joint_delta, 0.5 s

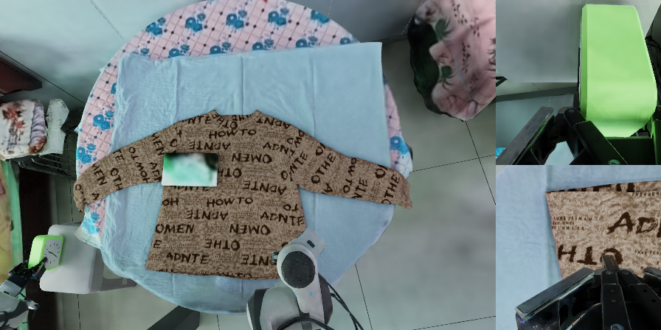R joints 2 -5 11 -160 1 156 9, 369 -225 80, 0 0 -100, -6 100 0, 0. L joints 62 73 12 -88 -90 130 147, 287 858 -218, 66 -5 -75, 5 100 -3, 55. Camera 454 -192 1087, 19 11 -98, 2 -99 -11

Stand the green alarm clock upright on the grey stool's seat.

R500500500500500500500501 L501494502485482516523460
